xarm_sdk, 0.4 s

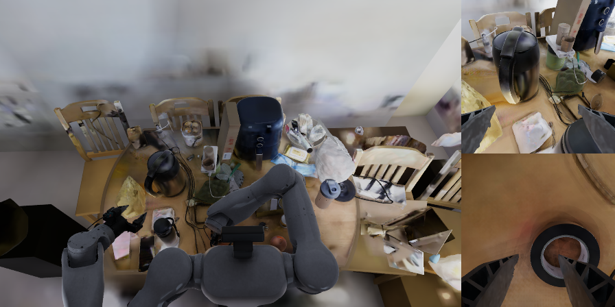R 227 80 31, 0 0 -100, 45 89 0, 39. L 249 403 305, 75 -32 -57, -37 -93 3, 83. Camera -148 17 1300, 55 2 -83, -1 -100 -2
right.set_servo_cartesian([226.7, 80.4, 31.0, -179.9, 0.0, 153.0])
right.set_gripper_position(402)
left.set_servo_cartesian([248.6, 402.5, 305.5, 177.0, -54.9, -19.2])
left.set_gripper_position(850)

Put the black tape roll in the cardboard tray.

right.set_servo_cartesian([226.6, 79.5, 23.6, -179.8, 0.0, 153.0])
right.set_gripper_position(417)
